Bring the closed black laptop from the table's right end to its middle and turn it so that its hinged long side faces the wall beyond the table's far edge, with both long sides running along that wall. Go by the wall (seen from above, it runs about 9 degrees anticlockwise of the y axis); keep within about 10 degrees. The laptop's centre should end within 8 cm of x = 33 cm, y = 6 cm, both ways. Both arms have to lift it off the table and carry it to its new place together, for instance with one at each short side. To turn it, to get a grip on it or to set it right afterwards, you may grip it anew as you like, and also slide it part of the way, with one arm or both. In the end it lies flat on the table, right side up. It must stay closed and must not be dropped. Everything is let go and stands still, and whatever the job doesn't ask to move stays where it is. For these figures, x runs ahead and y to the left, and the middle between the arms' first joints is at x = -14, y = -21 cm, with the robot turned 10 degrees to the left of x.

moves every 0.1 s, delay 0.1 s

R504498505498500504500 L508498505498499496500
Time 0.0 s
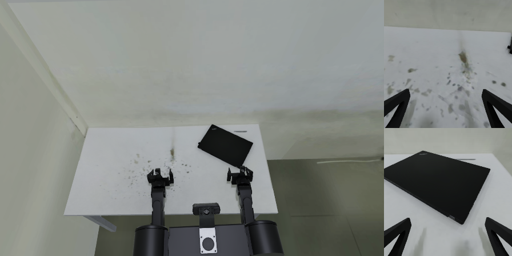C556 R557818388495540592600502504099e571812270 L443815385498538593600496503099e439813267

R510495511495501508500 L516495510497498491500
R519489521494502512488 L530489519496497484488
R527485528493502515488 L536487526495496481489
R535487532491503517485 L543488531494495478485
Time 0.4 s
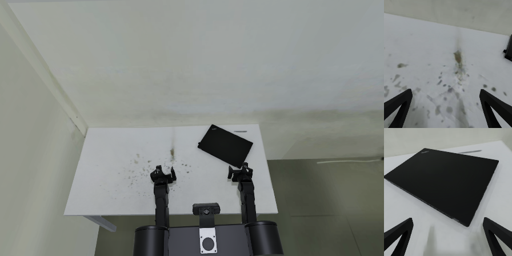C556 R559816393486548587598520504087e572812277 L451813391501543590597479509087e446814273

R538490534489503519491 L547494532491495475491e533498545
R539493537488503521485 L552497534491495473485e530494547
R542495539487503522489 L554498535490496476490
R531499524492503512484e513490532 L539501521493498484485e521493529
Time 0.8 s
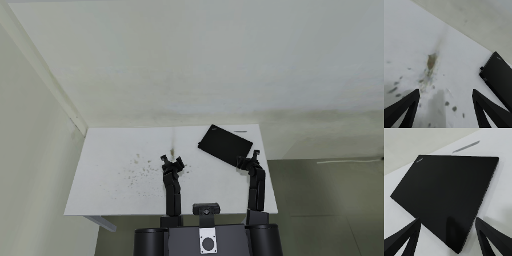C556 R569813407469557576587549498067e576810293 L468812404510553585582447524067e457813289

R519500510497503503490e506495512 L518500509498501494490e496497513
R517507512492501512495 L515506513495498491495
R515505512493501511500e507492519 L514508512495497490500e500496517
R519497512498504502500e506494514 L516501509498500495500e494497514
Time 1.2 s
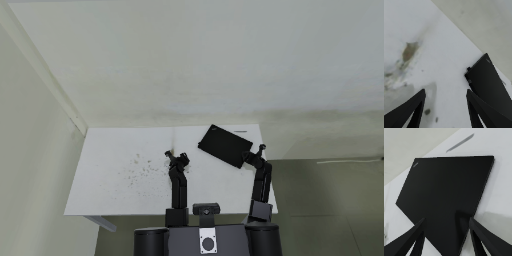C556 R574815412463560571580559492057e579807301 L476814409516555582570435530057e461811297

R510496502e503498502 L505497503e484499508
R518500515494501511500 L515502515496498490500
R518500515494501511490e509489521 L516500515497498491491e502493519
R520496513498504503490e508492514 L513496511499500496491e496495516
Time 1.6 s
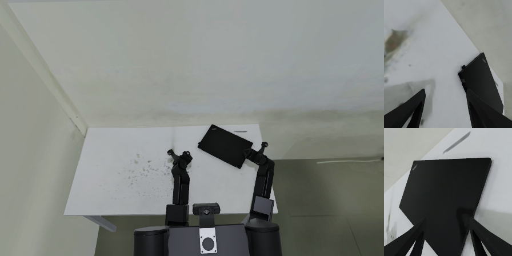C556 R577815417458560568575565489052e581804307 L481813413519556581563430533053e461810302

R519502513494502509495 L523504512496499490495
R514504511494501509500e509489517 L512506512496497492500e500494515
R517498510498503504500e507492512 L510503508497499497500e493495513
R509496502e503498502 L504498502e486498508
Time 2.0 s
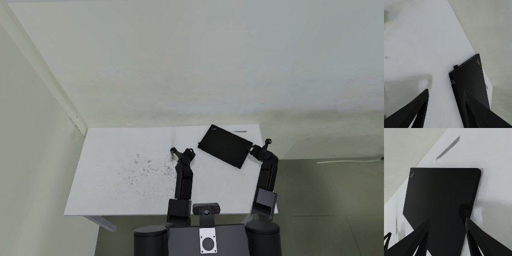C556 R581816420455560566570570484046e584800314 L488814415524557579555425537048e463807307

R515500513495501510500 L513504513496498491500
R515500513495501510493e511486519 L513503513497498491493e502493515
R517496510498503503493e509490512 L510500509498499497493e496495513
R516501510495501508500 L518505509497499493500
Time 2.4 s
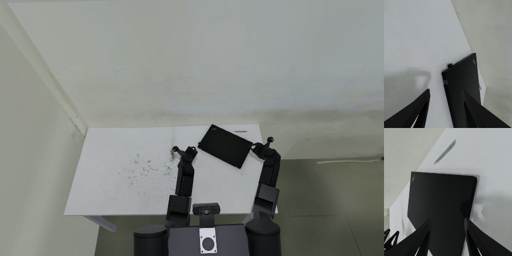C556 R584816423451560563565574481040e586797319 L492815419528557578547422540040e462805312

R511502510496501509500e508487515 L510506510497499494500e498495511
R521501517494502511500 L519508514494498490500e506491517
R514499511496501508500e511483516 L516503510497499493500e501493513
R516502511495502508500 L514506510497499494500
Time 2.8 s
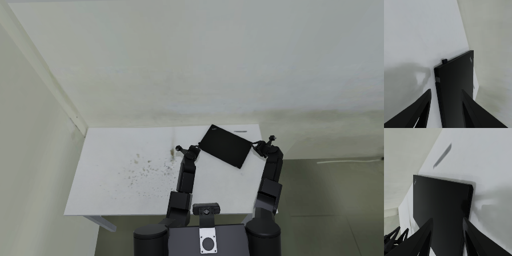C556 R587818428443558558556579475040e589792324 L497817423532556576536418545040e463803316

R513503510495501509500 L519507509496498491500
R511503508495502507500 L515506506496499494500
R508497504499502504500 L510500503e499496507
R503498500 L502499502e493499505
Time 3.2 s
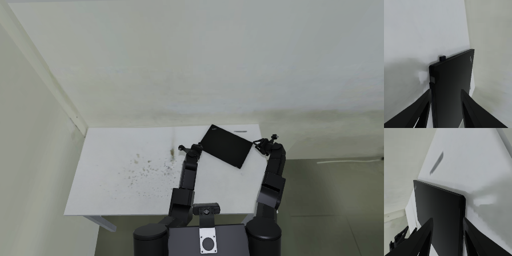C556 R590820430440557556550582471040e592786329 L503819425536556575527417549040e466802318

R503497500 L498500502
R503497500 L494501503
R503498500 L495501503
R502498500 L496500502
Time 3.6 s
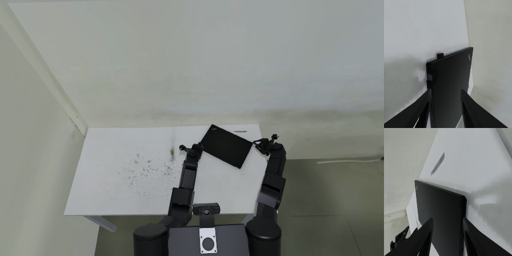C556 R590819431440556557549582471040e592786329 L502819425536556575528417549040e465801319

R502499500
R502499500
R502499500
R502499501
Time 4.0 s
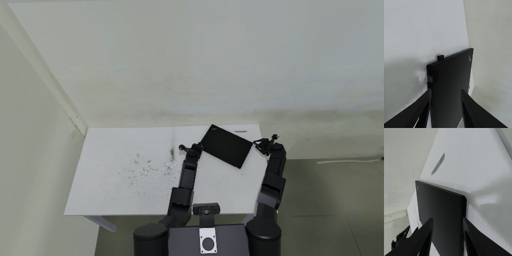C556 R590819430440556557549582471040e592786329 L502819425536556575529417548040e464801319

R501499501
R500498501
R500497501
R500497502
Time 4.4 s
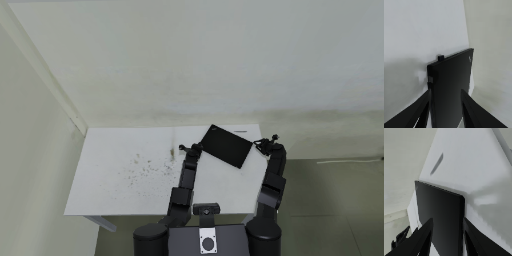C556 R590819430440556557548582471040e592786329 L502819425536556575529417548040e464801319

R500498501
R500498501
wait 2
R499506504499498499500 L499505501500498500500
R499511509499497500500 L497511503
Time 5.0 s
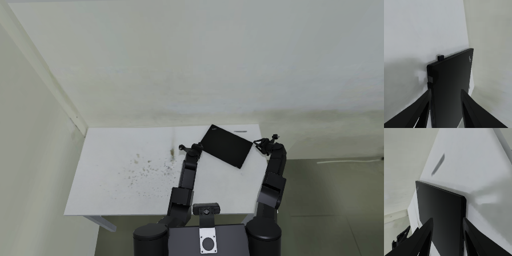C556 R590819431439555557549583472040e593785330 L502819426534556575529417548040e464801319

R500516507 L499517500
R499521499497499500500 L498520499e487501501
R496524495496499499500 L498518500e484500503
R495520496497499499500 L495516501499500504500
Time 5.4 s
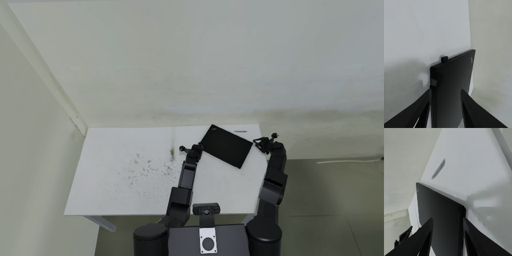C556 R590823433438554557548584473040e594781334 L501824426534556576528417549040e462801320

R495511499 L502508502
R496506501 L507503503
R494505502 L508502503e493495508
R493505502 L508502503e491495510
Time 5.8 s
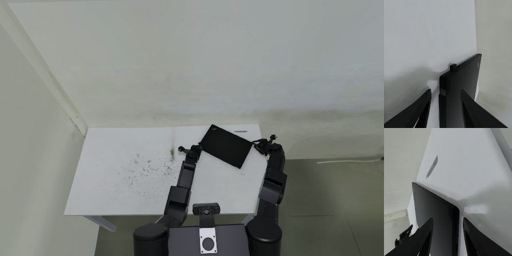C556 R589825434438554557547584472040e594780334 L503826428535556575525417550040e459801321

R492505501 L501503504501501503500
R491506501 L498504503
R492505501 L501504500
R493505500 L502502500e496499503
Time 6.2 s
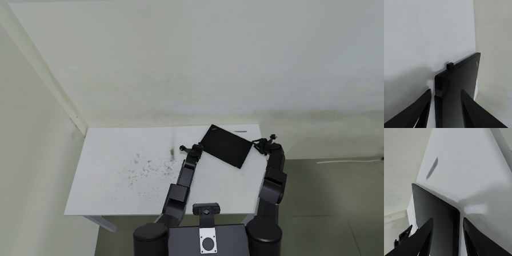C556 R589825435438554557548583472040e594779335 L503827429534556575528418549040e457799323

R494505499 Le496499503
R493505499
R496503499 L498503500
R496502500 L499503499
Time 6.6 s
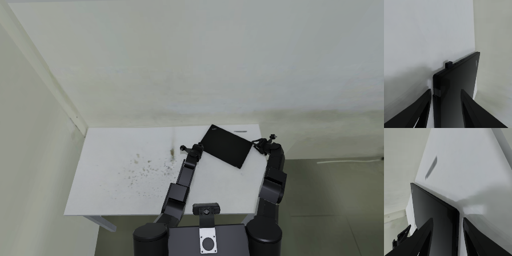C556 R589826434439555556549583472040e594779335 L503826429534556575527417549040e456799324

R496502500 L499502499
R496502500
R497501500
R497501500
hold
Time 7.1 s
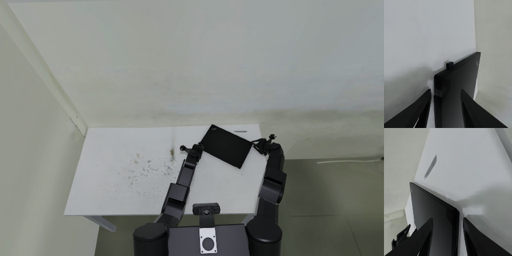C556 R588826434438556556549582472040e594779335 L503826429534556575528417549040e456799324

hold
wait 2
R498502501 L501501502
R496502502 L502501505
R494501503 L503504504
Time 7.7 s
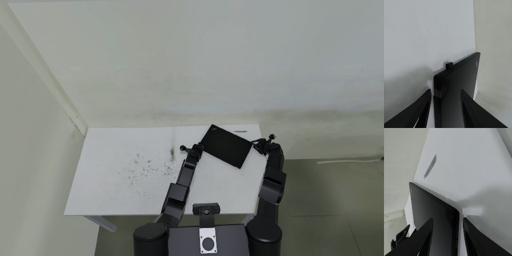C556 R588827434439556556550582472039e594779335 L503827429534556576528417548040e456799325

R493499504 L504502505
R491499504 L506501503e494494509
R492499504 L507501502e493494509
R492499504 L503500502
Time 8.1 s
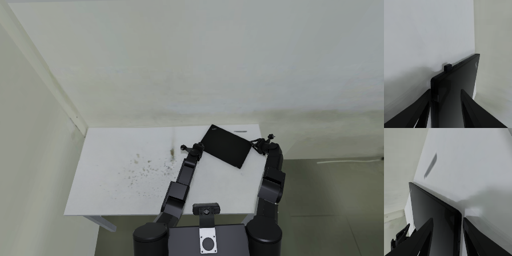C556 R587827435439556556550582472039e593779336 L505826431534556576527417549040e456797326

R492500504 L500500502500500500500
R493500503 L501499502
R496500501 Le496498504
R497500501 Le496498504
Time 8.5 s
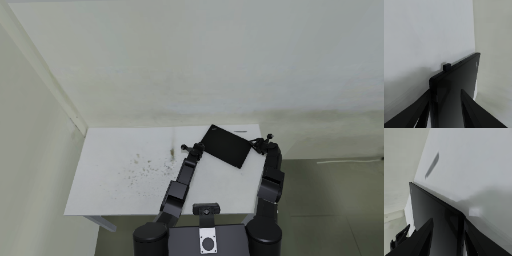C556 R585827436439556556550582472039e592779336 L505827431534556576527417549040e455797327

R497500501
R497500501
R497500501
R497500501
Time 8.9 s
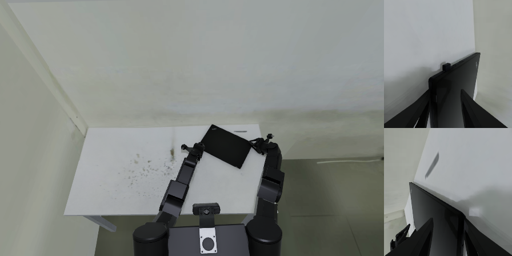C556 R585827436439556556550582472039e593779336 L505827431534556576528417549040e454796328

R497500501
R497500501
R497503500500499501482 L501503498500501499482
R497505500500499501482 L501505497501501499482
R498501501500500501469 L502500498502500499469
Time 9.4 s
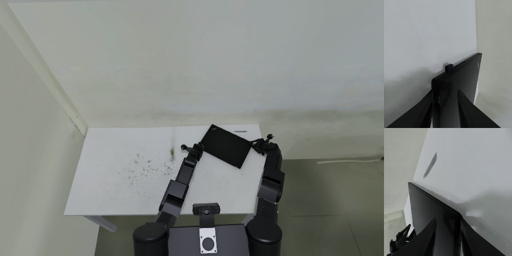C556 R586829435439556556550582472021e593779336 L504829431534556575528417549021e453796328

R497496504501499501479 L504496498502500499479
R496491505502499501483 L510487499503502498484e496498503
R495487506502499501483 L515481499504502497484e496497505
R491480504503498501483 L517471498504504497484
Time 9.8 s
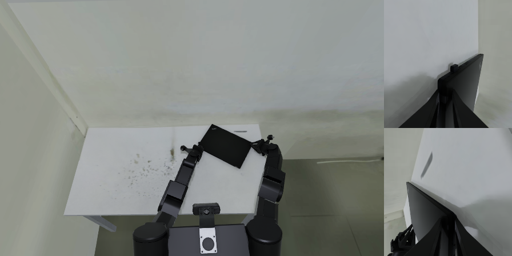C556 R586829435439557555549582471017e593780336 L504829431533556576527417549017e452796328

R488473503504498501490 L519461496505504496490
R487463501506499501490 L517452494506504495490
R487454500507499501490 L515444492507503495490
R489458507509499501490 L518448497509503495490
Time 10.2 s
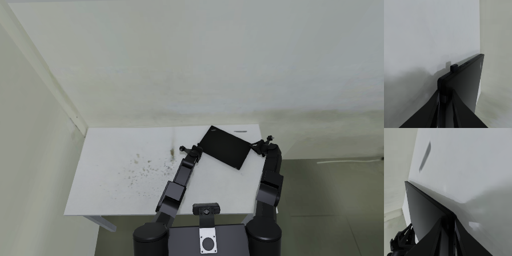C556 R584825430439560552550580467017e591785332 L502825426532560573529420553017e449797327

R492466513510499501490 L521456502509504494490e502497504
R493477511507499503490 L522466502507504494490e503497505
R493480510506499503490 L522468503507504495490
R493481510505499503490 L522466504507504495490
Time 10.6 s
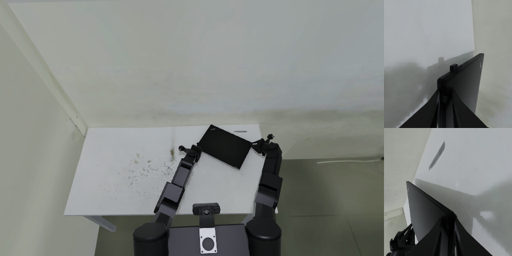C556 R584822431439558554551581471016e590788330 L501823426533558574528419551016e447797326

R493481509505499503490 L522466503507504495490
R493481509505499503490 L522466503507504495490
R493481510505499503490 L522466504507504495490
R491478502505502503490 L521463503507506495490
R489475494505504503490 L519460502508508496490
R484471484507506502490 L516455502509510496490
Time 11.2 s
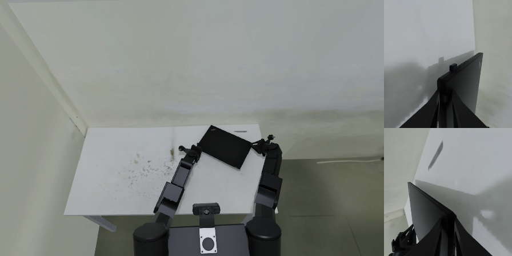C556 R584821428441559555549580467016e587791326 L501823425535559573530419551016e445797327

R481468479508508501490 L514452503509511496490
R478465472509509500490 L513451503509513497490
R477464467508510500490e478528460 L514450502510515497490
R475466461508512500490e476526456 L515453500510516497490
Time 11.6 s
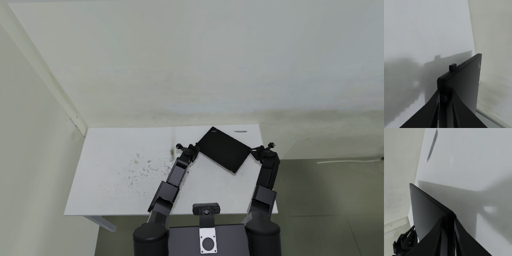C556 R580818414451558564541581458016e578803311 L497819425544559568537419546016e438794328

R473468458509511498490 L516457498509516497490
R468473457508512499490 L515463498509517497490
R466477456508513500490 L516465499510517497490
R466482457508512500490 L519472497509517497490
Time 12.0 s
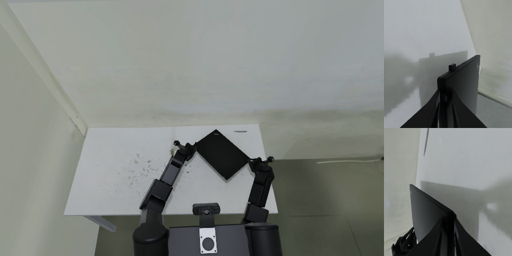C556 R573815395468558575534581451015e565812291 L494816423555557561546418535015e429790330

R466487457507512501490 L521479496507517497490
R466492461505511502490e458503454 L522486495506516497490
R465494464506511502490e463499453 L522489495506516497490
R467494472506507501490 L522492494506514497490
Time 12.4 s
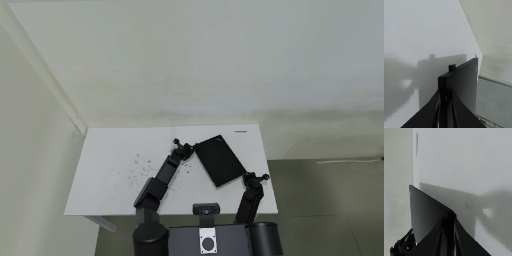C556 R565819377487557581523581446015e548814273 L494819421565555552552417523015e424787331

R474489487506501502490 L520487497505509497490
R481483503506497502490 L519481500504505497490
R490478510507496500490 L523475500505504496490
R491478510507497500490e505501505 L524473500506505496490
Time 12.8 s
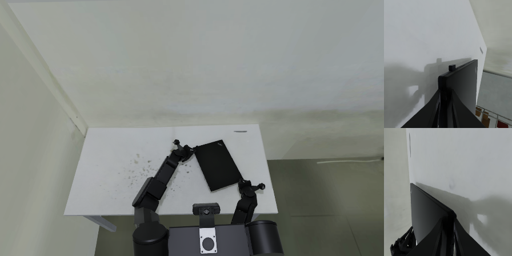C556 R561822371490558581519581445014e542813264 L494822421567556549553418522014e422787331

R491479510506497500490 L524473500506505496490
R491480509506496500490 L524474499505505496490
R491480509506495500490 L525475498505505496490
R491480509506495500490 L525474499505505496490
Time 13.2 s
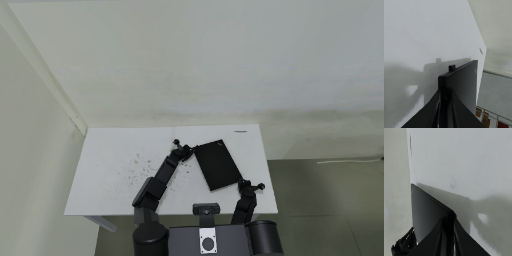C556 R560821371490558581518581445014e542813264 L493822421566556549553418522014e422786332

R489477513509495500490 L534467499508507493490
R488473516512495499490 L544459500511508491490
R487479516510495500516e520502503 L543466498508508492517
R486488514506495501516e525502503 L543477494505508494517
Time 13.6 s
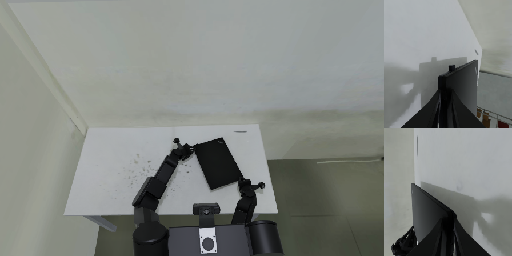C556 R560819374491552585517585450015e544813264 L494818423568552552552416516016e424786332

R485491513503493499532 L545483492503507495532
R494495510502497500519 L536489494501504497519
R497489510503498500520e520501507 L514498498500501499522
R500495507500500501513e523501506 L504503499499500501514
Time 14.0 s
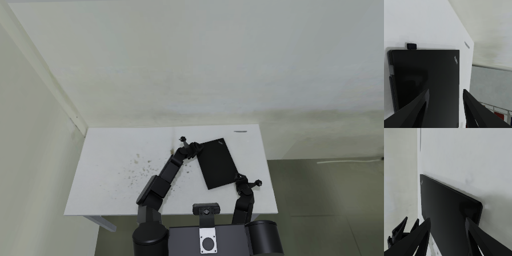C556 R554818377485551585518586452052e549814265 L504815422573548549549414512053e427786334

R508500499499499497507 L498506499498499501507
R508501496 L493509498498499502500
R507500488 L488506496
R511500481e520497480 L482503494
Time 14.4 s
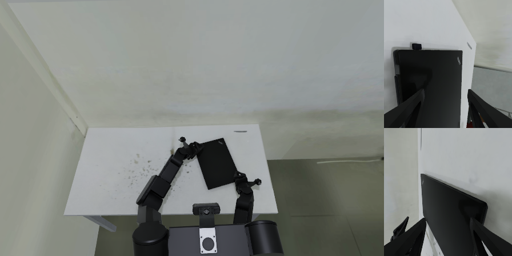C556 R555818376485551585520585452058e553814265 L502817422571550549550415514059e426786334

R511501483e523497483 L487500495
R512484488499500496500 L496482493
R504467492 L502467491
R504468498503499498500 L502469495503501497500
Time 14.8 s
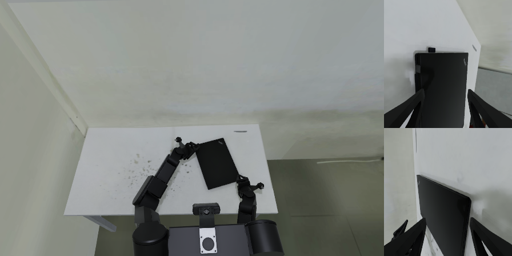C556 R557816370486555582518583447058e558813262 L497814420569554548553417517059e422785333

R506480504504499498500 L502483498503501497500e500504496
R504493503 L503494497
R504497502 L505495498
R504497502 L507497496
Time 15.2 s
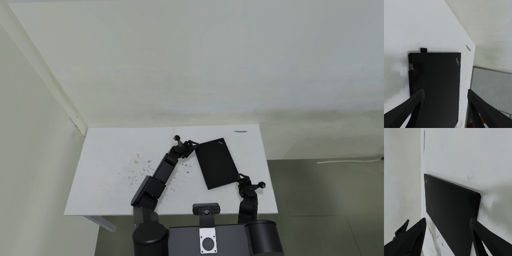C556 R558811370486553584519584450058e559813263 L495810421570552549552416515059e421785332

R504497502 L507497496
R504497502 L506498496
R502498501 L505499497
L505499498
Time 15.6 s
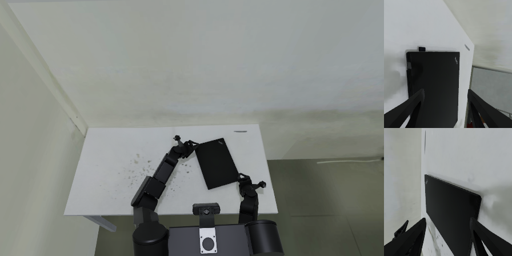C556 R559811371486553584520584450058e560813263 L496809420571551549551415515059e421785332

L504499499
hold
hold
hold
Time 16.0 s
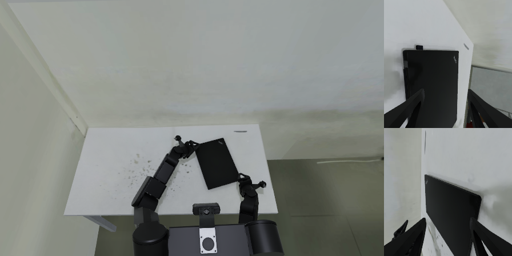C556 R559811371486553584520584450058e562813264 L497809420571551549551415514059e422786331

R499499505501495500500 L501500497501499500500
R498498511502490500500 L501500494
R502500519502486499500 L502501489501498500500
R501504522501482500500 L500502487502496500500
R503506527500479499500 L501501483503496500500
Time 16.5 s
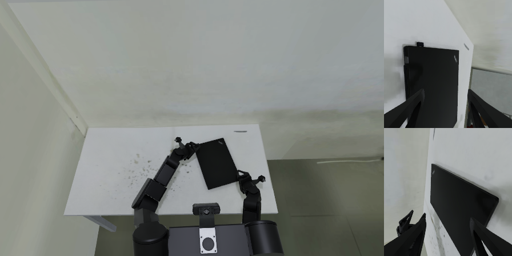C556 R555808377466548581529587461058e571812270 L498809417569549553550415515059e422789328

R504508530500477499500 L501502481503496500500
R504510534501475500495 L500502481503495499495
R501514534500473500495 L499503481504495500495
R502518535499473500500 L500504479503495500500
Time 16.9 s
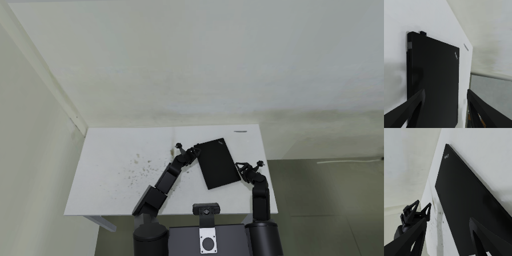C556 R554807389436543564541589481054e587806285 L499811409565547560549414514055e422795320

R503519536499473500500 L501505478503495500500
R504522535498475500500 L502505480504495499500
R503524533497476500500 L503506480503496499500
R503524529497479501500 L504506483502497499500
